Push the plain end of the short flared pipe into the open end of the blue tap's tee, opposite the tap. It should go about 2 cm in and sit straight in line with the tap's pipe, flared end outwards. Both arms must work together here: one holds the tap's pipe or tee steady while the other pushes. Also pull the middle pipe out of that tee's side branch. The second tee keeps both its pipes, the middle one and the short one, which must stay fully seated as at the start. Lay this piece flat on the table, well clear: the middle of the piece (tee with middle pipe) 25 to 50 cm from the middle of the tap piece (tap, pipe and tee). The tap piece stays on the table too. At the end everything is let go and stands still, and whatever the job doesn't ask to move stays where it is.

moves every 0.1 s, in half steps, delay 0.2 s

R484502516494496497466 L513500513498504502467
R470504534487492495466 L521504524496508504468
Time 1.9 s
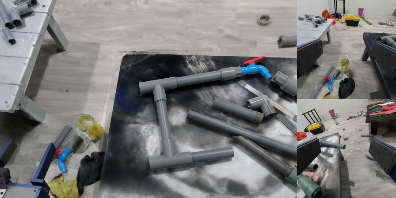C566 R619631262510536593593529478086e604619124 L422632284511537592599499489086e404618144

R448502558481488494489 L539502542497512506491
R434504576475484491500 L555504556495518507500
R429500582473482489500 L559502564495520509500e450530614
R427502583473482489500 L560500566495520511500
R420502579473480489500 L562500568495520509500
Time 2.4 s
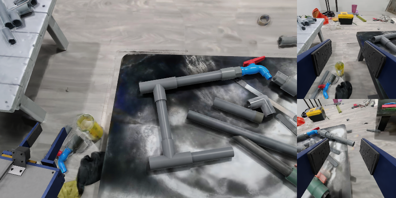C566 R604634276502555584598517486052e599627150 L435633296522541589597503475054e397623163

R416502574471480489500 L562500568495520509500
R407502565471480491500 L560500568495520509500
R402502559473482491500 L560500568495520509500
R398506545483488494500 L562502568495520509500
R394504538494494497500 L562500568495520509500
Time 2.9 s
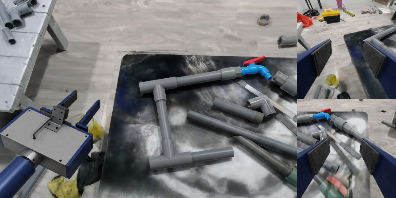C566 R581637294495577564600506501052e588625187 L454633315536548580589508456054e391624195

R390510524496496498500 L565502561495520509500
R389510514496496498500 L571506557495520509500
R388510506496494498500 L567510541493528511500
R386508505496494498500 L559510528491534513500
R388508502494496497500 L553514520489536513500
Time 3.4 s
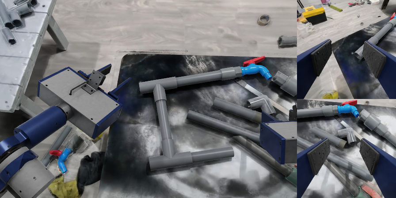C566 R552641298494581558600504505052e574617197 L474636329549556567575512435054e391614224

R388508502496496496500 L554514516489538513500
R386508503496494498500 L555516510490538515500
R386508503496494498500 L557516506490538515500
R386506503496496498500 L561516503487538513500
R386506503496496498500 L561518503487538513500
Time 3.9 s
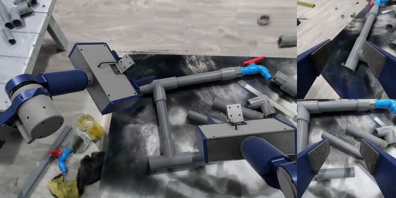C566 R523645298494585553600502508052e559607201 L488641333559570541544515412054e396596247

R396504502498494498500 L554512500489534511500
R404502503498494498500 L548510499491528511500
R430502502 L534512498493520509500
R454496503500498498500 L526504497494512503500
R476496503 L512504497
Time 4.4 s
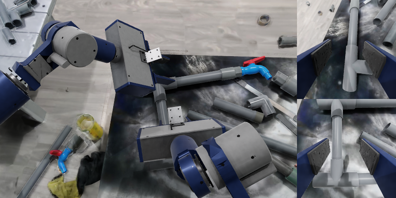C566 R497647298493587550599501511052e548594206 L501645334559579517515510402054e415582259

R490494501 L504504496
R494494501 L500504496
R494494503 L500504496
R496494502 L498506496
R496496500 L498506496
R494496501 L500504496
R494494503 L500504496
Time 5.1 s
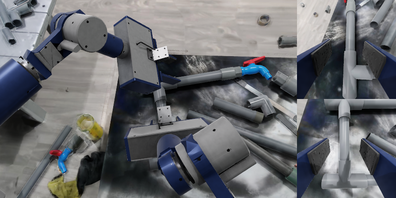C566 R496648299494587549599500511052e546590208 L503645334559579515513509401054e421579260

R496494502 L500504496
R496494502 L498506498
R494496501 L498506496
R494496501
R496496502
R496494502
R494494501
R494496501
R494496503
R496496502
R496494502
R494494501
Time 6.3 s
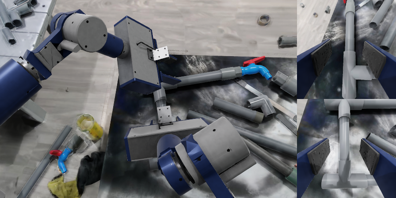C566 R496648298494587549599500511052e546590207 L503645333559579515513509401054e421579260

R494496501
R494496503
R496494502
R496494500
R494496501
R494496503
R496494502
R496494500
R494496501
R494496503
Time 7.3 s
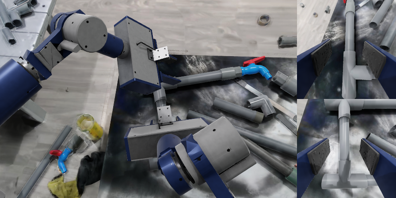C566 R496648299494587549599500511052e546590207 L503645333559579515513509401054e421579260

R494494503
R496494500
R496496500
R494496503
R494496503
R496494502
R496494502
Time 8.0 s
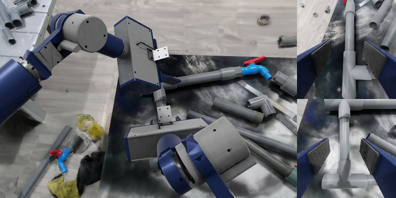C566 R496648298494587549599500511052e547590207 L503645333559579515513509401054e421579260

R494496501
R494510501 L500516500
R494522503502496502500 L498532498
R494534503 L497546494498498500500
R496542502 L499552494
R496532502 L500542496
R496522500 L500532500
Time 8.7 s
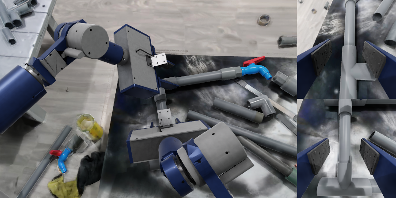C566 R495655299493587550599501513052e548592207 L501655333559580515514508401054e422581259

R494514503 L502524500
R494512503 L502518500
R496506500502498500460 L502510500500500500460
R494498501502498500460 L502502500500500500460
R494496503500498500472 L500500500500500500469
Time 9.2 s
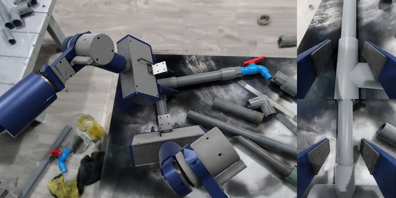C566 R495661299493587549599501512028e548592208 L502661333559580515514508401032e426583258

R496494502500498500475 L500500500500500500468
R494494501502498500475 L500500500500500500468
R494496501502498500475
R494496503
R494496503
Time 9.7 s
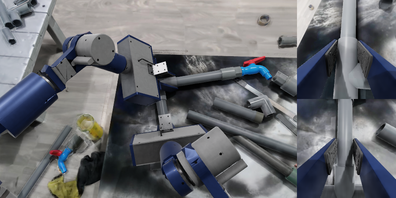C566 R495661299493587549599501513025e549592208 L502661333559580515514508401032e426583258

R496494500
R496494500
R494496503
R494496503
R494496501
R494496501
